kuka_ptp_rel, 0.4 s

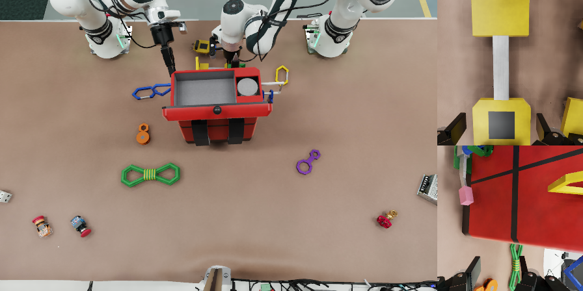R joints 90 -18 -24 -162 -101 133 50, 280 -163 202, 79 23 -57, 57 8 82, 54. L joints -63 20 -11 -140 14 159 5, 132 61 23, 0 0 -100, -100 1 0, 89. Camera 863 31 1039, -33 -2 -94, -1 100 -2

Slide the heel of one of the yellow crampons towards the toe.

R: GRIP(53.7)
L: PTP_REL {A1 -0.01, A2 -0.05, A3 0.02, A4 -0.11, A5 0.01, A6 0.07, A7 -0.01}
L: GRIP(89.8)
